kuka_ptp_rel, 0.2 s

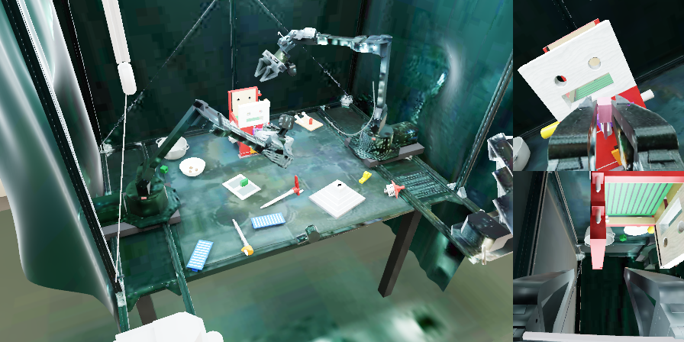R joints -54 6 -2 42 60 114, 314 -79 284, 0 71 -71, -100 1 1, 46. L joints -12 41 -4 88 97 -103, 101 -17 178, 99 -10 6, -7 -91 -40, 11. Camera -1021 484 936, 73 -30 -62, -38 -93 0

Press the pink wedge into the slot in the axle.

R: GRIP(46.1)
L: PTP_REL {A1 2.07, A2 -1.74, A3 0.70, A4 -0.39, A5 -1.07, A6 -6.83}
L: GRIP(0.0)
